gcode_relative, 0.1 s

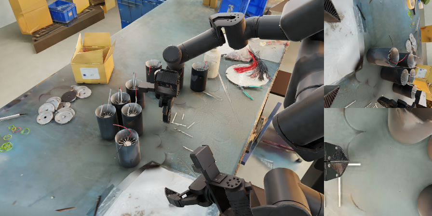R 487 -37 37, 0 -1 -100, 20 -98 1, 2. L 260 316 210, 76 -26 -60, -31 -95 3, 108. Camera 91 702 881, 37 -64 -68, -87 -50 0

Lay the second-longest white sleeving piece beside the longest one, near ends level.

T1 G91 G1 X0.1 Y-0.3 Z0.3 A0.0 B0.0 C0.0 S0.0
